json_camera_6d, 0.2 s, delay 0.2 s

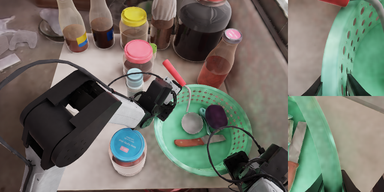R 287 221 633, 12 8 99, 47 87 -13, 16. L 80 20 741, 41 -14 90, 75 61 -25, 25. Camera 718, 4 -55 -83
{"right": {"position": [0.287, 0.221, 0.633], "rotation": [0.874, -0.482, -0.066, 0.471, 0.872, -0.128], "gripper": 0.016}, "left": {"position": [0.080, 0.020, 0.741], "rotation": [0.513, -0.782, -0.353, 0.753, 0.608, -0.253], "gripper": 0.025}}

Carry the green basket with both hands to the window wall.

{"right": {"position": [0.280, 0.220, 0.640], "rotation": [0.870, -0.492, -0.002, 0.489, 0.865, -0.111], "gripper": 0.000}, "left": {"position": [0.062, 0.032, 0.766], "rotation": [0.532, -0.814, -0.235, 0.779, 0.579, -0.240], "gripper": 0.000}}
